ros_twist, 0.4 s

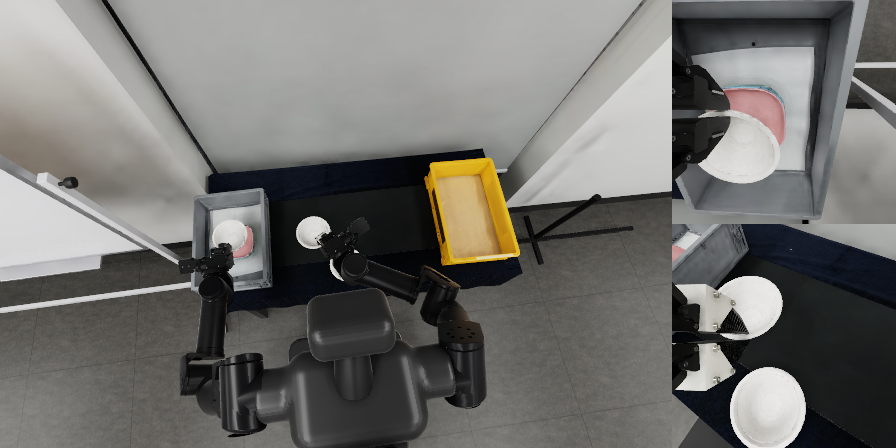R 476 45 110, 32 18 -93, -82 -45 -37, 9. L 483 398 136, 45 2 -89, 89 3 45, 8. Camera 45 17 1477, 35 -2 -94, -11 -99 -2

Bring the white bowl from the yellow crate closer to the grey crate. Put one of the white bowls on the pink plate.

right_twist: {linear: {x: 0.004, y: 0.029, z: -0.008}, angular: {x: 0.00, y: 0.00, z: 0.04}}
right_gripper: {position: 0.006}
left_twist: {linear: {x: 0.002, y: 0.000, z: -0.001}, angular: {x: 0.00, y: 0.00, z: 0.00}}
left_gripper: {position: 0.005}
